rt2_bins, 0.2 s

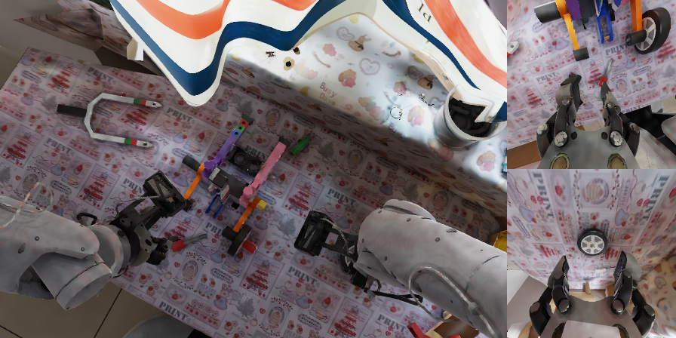R 353 -86 51, 0 0 -100, 100 3 0, 87. L 231 246 54, 43 -20 -88, -36 -93 3, 33. Camera 202 52 1030, 20 11 -97, 46 -89 0

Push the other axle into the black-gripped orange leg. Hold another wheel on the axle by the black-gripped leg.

0 128 128 128 128 128 128 69 120 126 127 132 132 107 195
